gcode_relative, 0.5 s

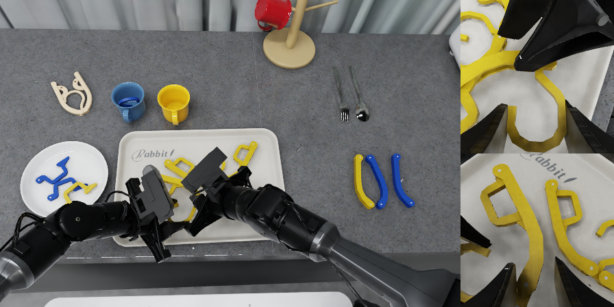R 261 -6 79, 43 48 -76, 73 -68 -2, 29. L 223 46 68, 29 -63 -72, -91 -41 -1, 46. Camera 12 -16 745, 45 -7 -89, -5 -100 6

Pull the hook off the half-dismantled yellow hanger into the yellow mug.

T1 G91 G1 X0.6 Y-0.5 Z-1.7 A-0.2 B0.1 C-0.1 S29.0
T2 G91 G1 X0.0 Y0.0 Z0.0 A0.0 B0.0 C0.0 S1.4
